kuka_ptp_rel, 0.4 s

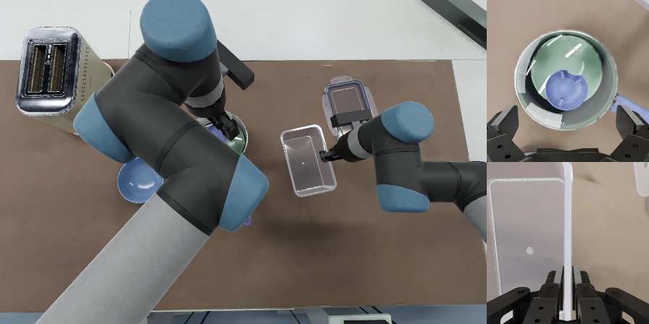R joints -181 -65 101 -124 -82 -13, 589 -253 77, -3 14 -99, 21 -97 -14, 7. L joints -218 -58 64 -97 -91 7, 643 65 241, -1 -3 -100, -72 -69 3, 84. Camera 455 7 757, 18 -2 -98, 0 -100 2

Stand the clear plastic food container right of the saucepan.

R: GRIP(0.0)
